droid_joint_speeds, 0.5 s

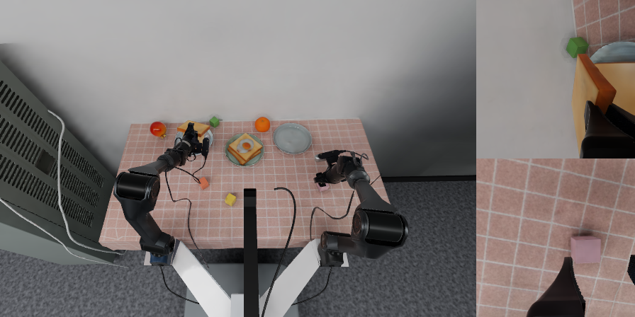R joints -7 77 -41 3 43 -22, 248 -326 84, 25 -1 -97, 22 -97 7, 58. L joints -11 99 -49 1 -16 92, 457 212 127, 85 -13 -51, -48 20 -85, 7. Camera -194 10 976, 52 2 -85, 0 -100 -2

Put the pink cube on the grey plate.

[-0.11, 0.22, 0.14, 0.27, -0.34, -0.31, 0.41, -0.30, 0.02, 0.00, 0.00, -0.05, -0.03, 0.95]
